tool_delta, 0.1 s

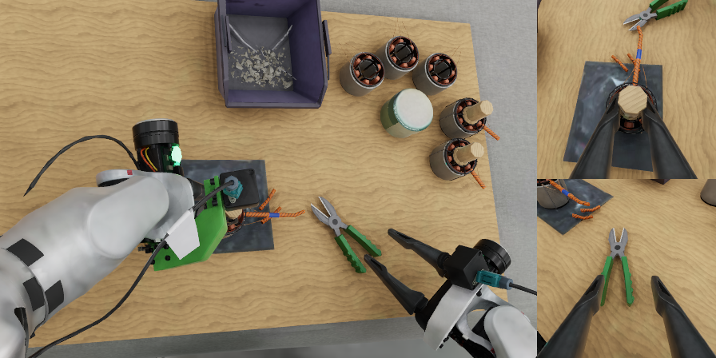R 361 657 84, -61 47 64, 72 0 69, 40. L 173 639 113, 78 61 13, 17 -1 -99, 18. Camera 712, 31 93 21, 95 -32 0

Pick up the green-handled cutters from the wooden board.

R500497501500500500501 L499498501500500501487
